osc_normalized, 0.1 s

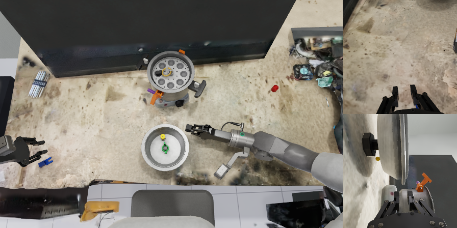R 380 -56 66, 25 97 0, 1 0 100, 16. L 313 413 82, 36 -66 -66, -92 -37 -13, 24. Camera 146 0 849, 34 0 -94, 0 -100 0

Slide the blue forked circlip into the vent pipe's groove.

[0.000, 0.000, 0.000, 0.000, 0.000, 0.000, 0.57, -0.078, 0.062, -0.048, -0.009, 0.042, 0.060, 0.37]
